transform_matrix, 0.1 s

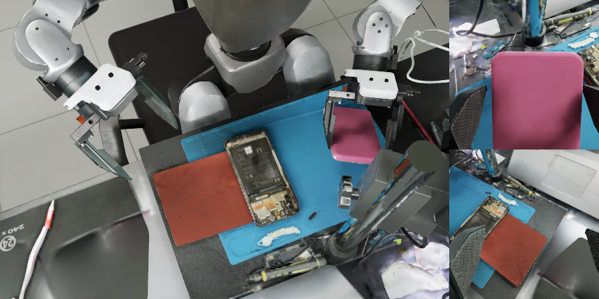R 162 -270 208, 73 35 -59, 40 -92 -5, 82. L 246 15 94, 64 -46 -62, -58 -81 0, 79. Camera 466 -331 766, -41 22 -89, 48 88 0
right matrix: 0.555 0.399 0.730 0.162 0.201 -0.916 0.348 -0.270 0.807 -0.046 -0.588 0.208; gripper: 0.082
left matrix: 0.503 -0.580 0.641 0.246 -0.357 -0.814 -0.458 0.015 0.787 0.002 -0.616 0.094; gripper: 0.079

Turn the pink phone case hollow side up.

right matrix: 0.555 0.400 0.730 0.161 0.202 -0.916 0.348 -0.270 0.807 -0.045 -0.588 0.208
left matrix: 0.350 -0.682 0.642 0.239 -0.324 -0.731 -0.600 0.007 0.879 0.002 -0.476 0.112; gripper: 0.075
